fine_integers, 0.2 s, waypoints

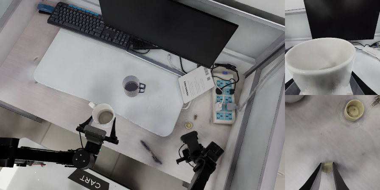R 349 -347 13, 27 28 -92, 72 -70 -1, 20. L 291 34 221, 99 12 -1, 12 -99 -5, 80. Camera 192 -175 1147, 26 12 -96, 43 -90 0
34881,-34654,1264,-27035,-11359,-5444,1962,29137,3375,22120,-21493,-745,-21233,7960

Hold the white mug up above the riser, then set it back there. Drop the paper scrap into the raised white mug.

34797,-34639,2052,-27087,-11392,-5335,0,29163,3327,23497,-21634,-1421,-21805,3899
